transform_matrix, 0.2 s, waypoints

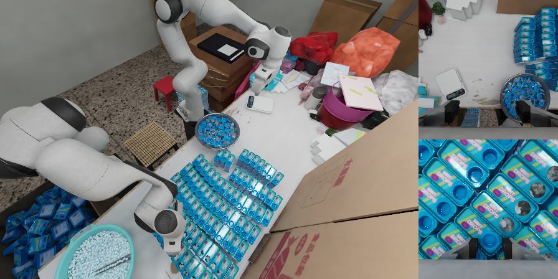R 489 -248 106, 0 -1 -100, 69 -72 0, 34. L 364 508 361, -1 -2 -100, 2 -100 2, 78. Camera 623 -193 957, -36 39 -85, 74 68 0
right matrix: 0.722 0.692 -0.005 0.489 0.692 -0.722 -0.007 -0.248 -0.008 0.001 -1.000 0.106; gripper: 0.034
left matrix: 1.000 0.025 -0.006 0.364 0.025 -1.000 -0.020 0.508 -0.006 0.019 -1.000 0.361; gripper: 0.078

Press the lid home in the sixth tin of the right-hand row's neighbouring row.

right matrix: 0.768 0.641 -0.006 0.488 0.641 -0.768 -0.005 -0.248 -0.008 0.001 -1.000 0.111; gripper: 0.028
left matrix: 1.000 0.025 -0.006 0.364 0.024 -1.000 -0.020 0.508 -0.006 0.019 -1.000 0.361
